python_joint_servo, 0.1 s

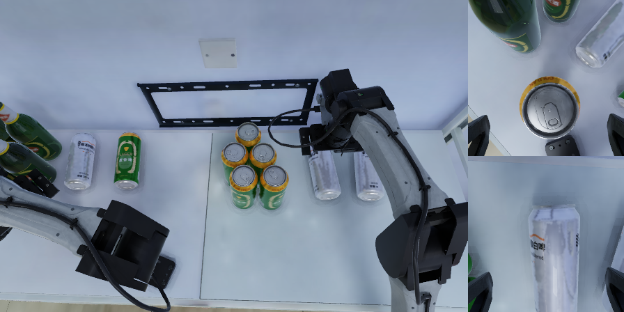R joints 32 133 128 -74 0 7, 421 -45 114, 16 9 -98, 43 -90 -1, 98. L joints 94 56 60 -71 10 22, 12 515 193, 13 39 -91, 94 -33 0, 98. Camera -1 3 787, 42 21 -88, 37 -93 -5
right.servo_j([0.561, 2.327, 2.242, -1.294, 0.007, 0.120])
right.gripper.move(0.098)
left.servo_j([1.649, 0.981, 1.039, -1.240, 0.166, 0.387])
left.gripper.move(0.098)

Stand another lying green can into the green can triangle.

right.servo_j([0.560, 2.338, 2.242, -1.311, 0.019, 0.125])
left.servo_j([1.632, 0.944, 0.876, -1.075, 0.156, 0.364])
